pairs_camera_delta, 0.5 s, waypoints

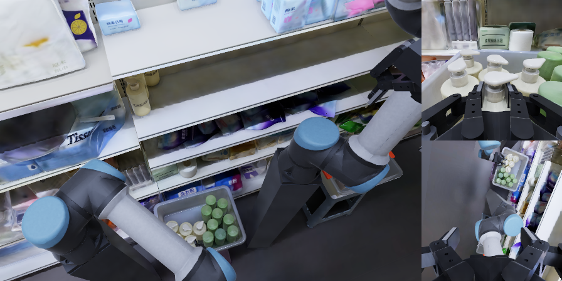R 270 -27 410, -1 43 90, -58 -74 34, 85. L -94 497 1388, -38 -62 68, 92 -34 20, 28. Camera 939, 0 -52 -85

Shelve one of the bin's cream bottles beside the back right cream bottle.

R: position x=+0 y=+0 z=+1 rotation rx=-0.1 ry=+0.0 rz=-0.2 | L: position x=+0 y=-10 z=-17 grip=-28
